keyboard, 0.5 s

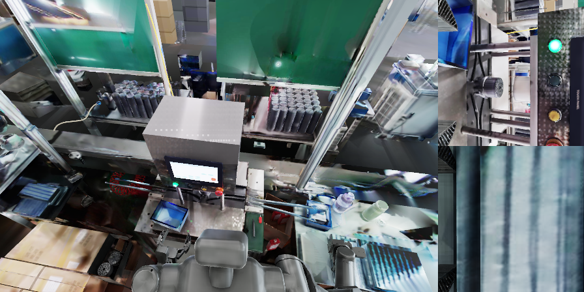R 667 1385 309, 18 98 -4, -19 -1 -98, 105. L -214 1082 377, 19 26 95, 98 0 -20, 105. Camera 1402, 0 75 66, 100 1 0

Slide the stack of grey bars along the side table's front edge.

R> d20 r1 w2
